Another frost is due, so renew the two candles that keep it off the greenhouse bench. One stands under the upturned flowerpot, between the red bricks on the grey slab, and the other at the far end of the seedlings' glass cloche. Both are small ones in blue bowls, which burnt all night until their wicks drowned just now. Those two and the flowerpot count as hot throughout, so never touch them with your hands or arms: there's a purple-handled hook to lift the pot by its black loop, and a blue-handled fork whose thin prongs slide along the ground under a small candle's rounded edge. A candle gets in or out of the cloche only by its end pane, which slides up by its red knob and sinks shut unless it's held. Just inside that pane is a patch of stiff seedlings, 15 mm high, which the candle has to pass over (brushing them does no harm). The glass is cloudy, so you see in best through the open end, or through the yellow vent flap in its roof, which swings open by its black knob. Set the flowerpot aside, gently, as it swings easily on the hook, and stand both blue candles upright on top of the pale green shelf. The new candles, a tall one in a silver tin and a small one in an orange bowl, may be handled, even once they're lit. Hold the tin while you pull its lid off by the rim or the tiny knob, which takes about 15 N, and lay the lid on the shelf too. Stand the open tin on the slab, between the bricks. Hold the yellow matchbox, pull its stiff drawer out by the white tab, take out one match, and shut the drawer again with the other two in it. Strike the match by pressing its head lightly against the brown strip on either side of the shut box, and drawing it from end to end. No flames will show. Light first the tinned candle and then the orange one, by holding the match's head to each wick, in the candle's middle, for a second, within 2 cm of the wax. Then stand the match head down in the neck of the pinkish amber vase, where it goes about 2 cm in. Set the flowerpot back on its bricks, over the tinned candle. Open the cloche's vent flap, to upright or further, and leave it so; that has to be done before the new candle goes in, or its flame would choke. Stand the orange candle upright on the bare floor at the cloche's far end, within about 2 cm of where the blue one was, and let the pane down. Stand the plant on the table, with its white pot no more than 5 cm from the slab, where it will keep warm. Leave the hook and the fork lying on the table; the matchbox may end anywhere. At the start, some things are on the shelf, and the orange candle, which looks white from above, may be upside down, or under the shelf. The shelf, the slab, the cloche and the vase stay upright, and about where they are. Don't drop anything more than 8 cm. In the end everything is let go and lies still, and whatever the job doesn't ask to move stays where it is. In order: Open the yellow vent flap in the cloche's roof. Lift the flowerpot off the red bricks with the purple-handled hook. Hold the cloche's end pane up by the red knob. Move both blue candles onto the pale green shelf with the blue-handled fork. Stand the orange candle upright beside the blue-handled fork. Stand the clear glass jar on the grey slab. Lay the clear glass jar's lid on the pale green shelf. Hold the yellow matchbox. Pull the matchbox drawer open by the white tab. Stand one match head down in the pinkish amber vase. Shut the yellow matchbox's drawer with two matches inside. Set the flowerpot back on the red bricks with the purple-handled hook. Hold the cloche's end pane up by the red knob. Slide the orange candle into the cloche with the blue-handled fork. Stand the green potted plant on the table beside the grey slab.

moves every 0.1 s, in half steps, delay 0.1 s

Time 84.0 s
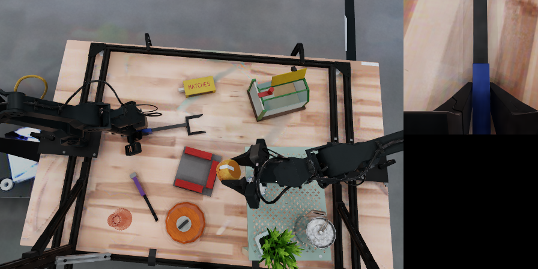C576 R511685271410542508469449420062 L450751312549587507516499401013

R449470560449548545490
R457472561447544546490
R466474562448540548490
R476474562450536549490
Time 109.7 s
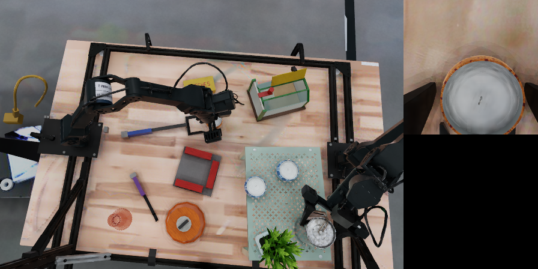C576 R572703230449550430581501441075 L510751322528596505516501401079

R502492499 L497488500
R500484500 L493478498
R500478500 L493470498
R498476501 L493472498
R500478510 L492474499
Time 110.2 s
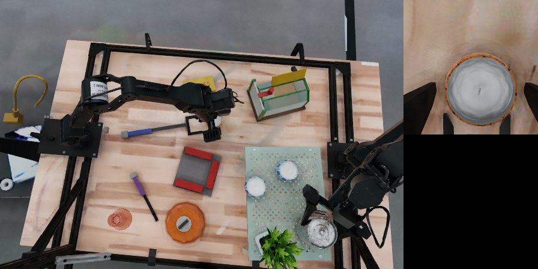C576 R572700230449551431581501441075 L510747322528596505516501401079

R501478520 L492476499
R501478523 L492476499
R501480523 L492476499
R502482522 L494476499
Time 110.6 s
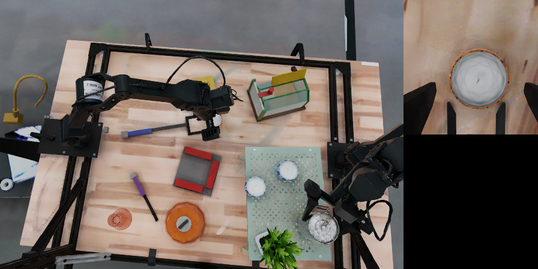C576 R572696234449551431581500441075 L508741321528596505516501401079

R501486517 L497486500
R500490510 L498496501
R501492507
R501492507500498503490
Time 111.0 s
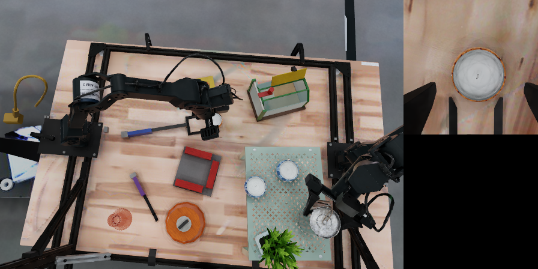C576 R573695236449551431581500441075 L508739321528596505516501401079

R499492508
R500492510
R502494509
R501494507
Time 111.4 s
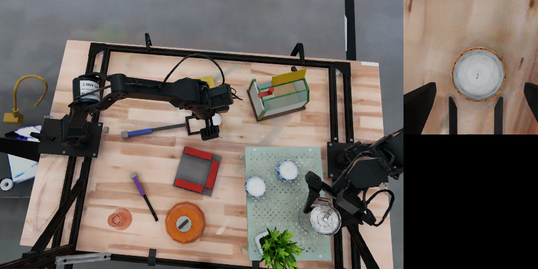C576 R573694238449551430581500441075 L508739321528596505516501401079

R499494508
R499494506
R501496502
R502494499
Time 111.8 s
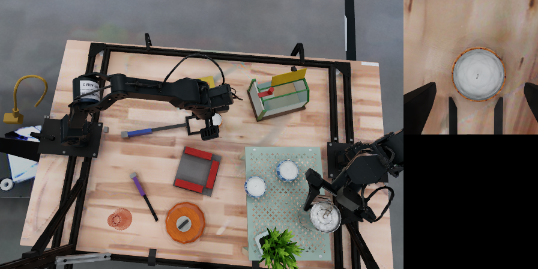C576 R573694239450551430581500442075 L508739321528596505516501401079

R500496500
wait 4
L498494491502500499500
L495476463506502495500
L487454428511502488500
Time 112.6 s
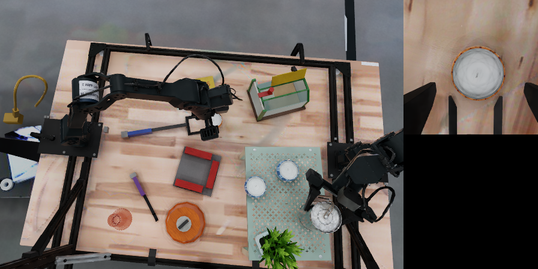C576 R573694239449551430581501442075 L507738320528596506515502401079

L476434398512502480500
L462420384511502473500
L445416377509502470500
L431416381505502465500
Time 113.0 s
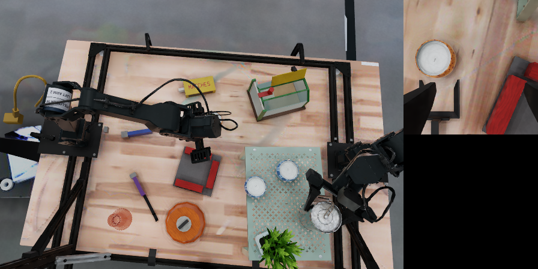C576 R573693239449551430581501442075 L502725300542590513514508401079

L422424396499502464500
L423434413495502465500
L430448433491502471500
L443462453491502476500
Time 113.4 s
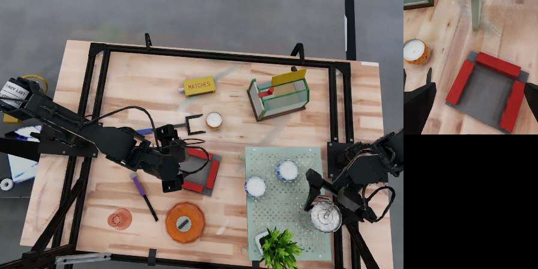C576 R573693239449551430581501442075 L487710280563577512514505401079

L464476475493500485500
L485490491498500494500
hold
hold
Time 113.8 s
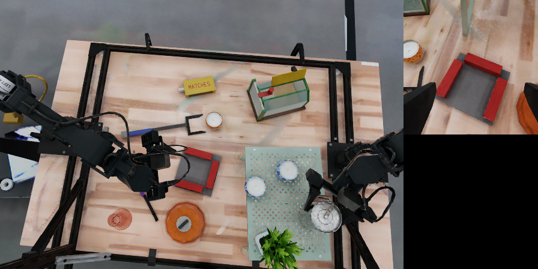C576 R573693239449551430581501442075 L481706275570571510514500401079

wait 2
R496496501
R487488503504500499490
R472478507507500499490
R458470512509498498490
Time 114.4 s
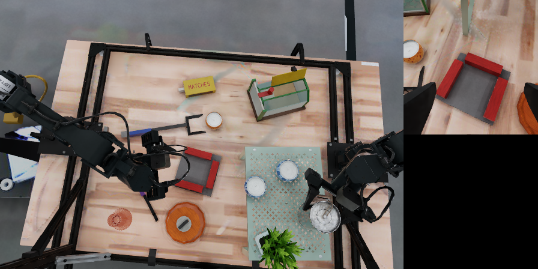C576 R570691240449552431581502442075 L481706275570571510514500401079

R443464519509498498490
R429462524509498498490
R417460535509498498490
R406462546507498496490
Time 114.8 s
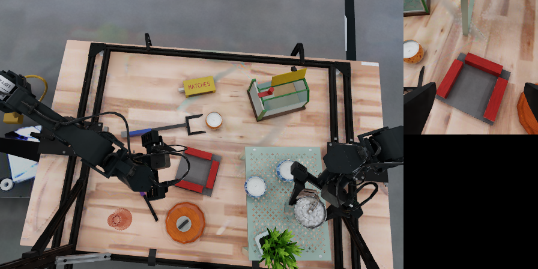C576 R559685244451556434582503442075 L481706275570571510514500401079

R398462558
R394470572
R395476584497502500490
R401484594496502501490
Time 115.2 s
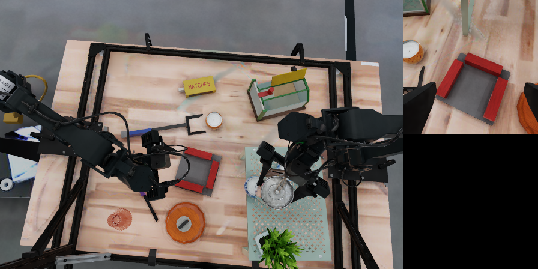C576 R538678257452558434582503443075 L481706275570571510514500401079

R410490602494504502490
R423494602493504504490
R437498596494504505490
R451502582494502505490
